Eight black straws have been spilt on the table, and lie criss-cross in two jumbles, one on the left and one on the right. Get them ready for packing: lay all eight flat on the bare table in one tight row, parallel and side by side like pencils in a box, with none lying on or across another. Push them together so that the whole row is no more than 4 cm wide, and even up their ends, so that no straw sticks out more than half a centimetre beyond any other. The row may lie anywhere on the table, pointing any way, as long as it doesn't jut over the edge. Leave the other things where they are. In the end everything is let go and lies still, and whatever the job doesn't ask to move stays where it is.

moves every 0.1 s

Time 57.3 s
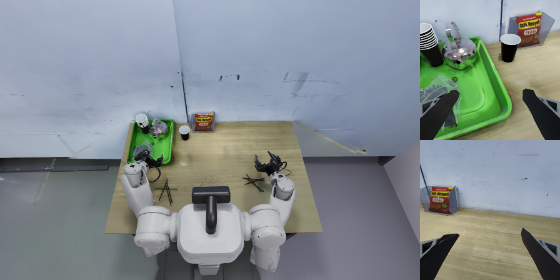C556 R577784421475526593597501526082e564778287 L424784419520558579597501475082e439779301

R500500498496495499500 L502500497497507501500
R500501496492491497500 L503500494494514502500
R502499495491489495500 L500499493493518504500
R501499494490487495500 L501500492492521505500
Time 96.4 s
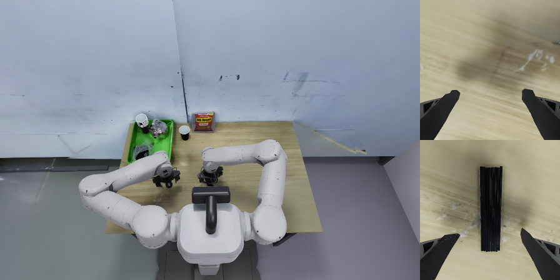C556 R502815391500600499407500464081e565706372 L444811382500600500407500463081e389715333

R493482515e499497500
R494488511
R497494505
R498497503
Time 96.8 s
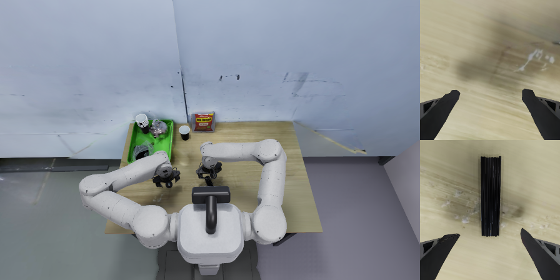C556 R501811395500600499407500464081e565705372 L444811382500600500407500463081e389715333

hold
hold
hold
hold
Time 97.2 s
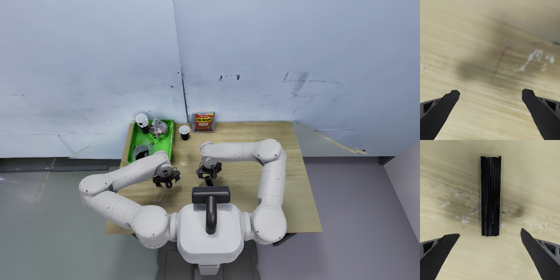C556 R501811395500600499407500464081e565705372 L444811382500600500407500463081e389715333

hold
hold
hold
hold
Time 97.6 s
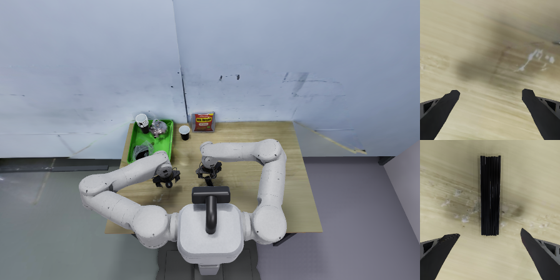C556 R501811395500600500407500464081e565705372 L444811382500600500407500463081e389715333

hold
hold
hold
hold
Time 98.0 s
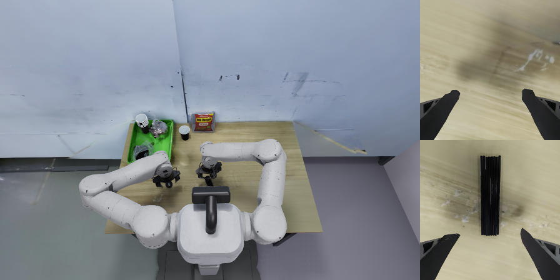C556 R501810395500600500407500464081e565705372 L444811382500600500407500463081e389715333

done
